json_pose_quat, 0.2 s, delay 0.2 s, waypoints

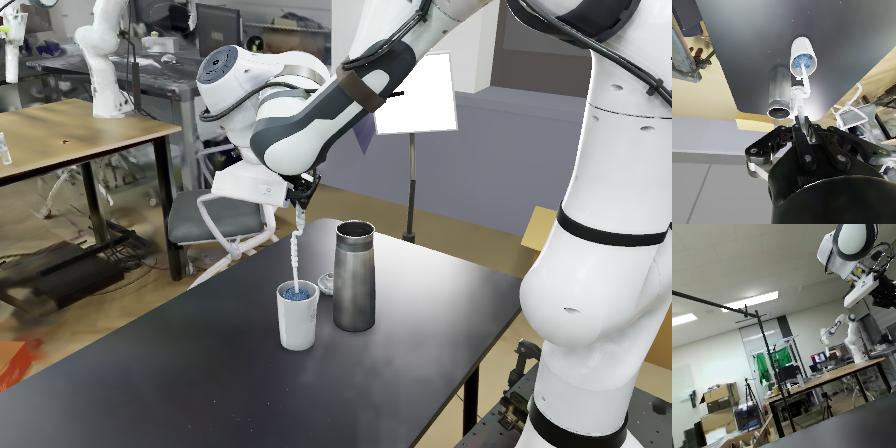R 554 -32 340, 15 -56 -81, 96 28 -2, 13. Camera -163 629 757, 62 -66 -43, -73 -69 0
{"arm": {"position": [0.554, -0.032, 0.340], "rotation": [0.241, 0.568, 0.763, -0.190], "gripper": 0.013}}

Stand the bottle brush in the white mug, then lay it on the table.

{"arm": {"position": [0.559, -0.032, 0.314], "rotation": [0.243, 0.584, 0.751, -0.191], "gripper": 0.000}}
